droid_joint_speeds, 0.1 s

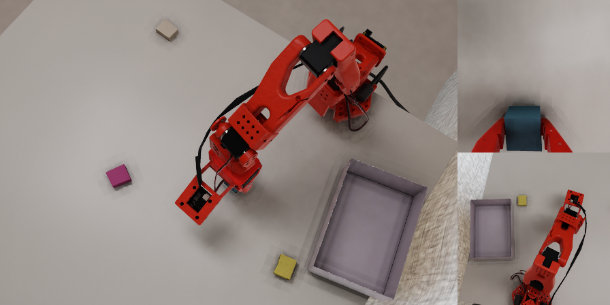R joints 9 21 17 56 99, 201 -27 15, 2 0 -100, -6 -100 0, 24. Camera 358 96 766, -23 -20 -95, -66 75 0

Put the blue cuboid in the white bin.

[0.03, 0.02, -0.09, -0.04, 0.03, 0.89]
